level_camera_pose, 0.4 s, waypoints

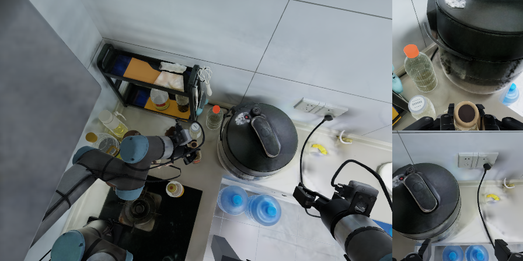R 325 593 21, 14 88 46, 96 -1 -28, 87. L -5 809 198, 55 80 22, 38 -1 -93, 33. Camera 1020, 0 95 31, 100 0 0
R581648255514588546596499472087 L499702300555580522538499407033

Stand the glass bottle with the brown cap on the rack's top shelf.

L492663301544582537565500424000
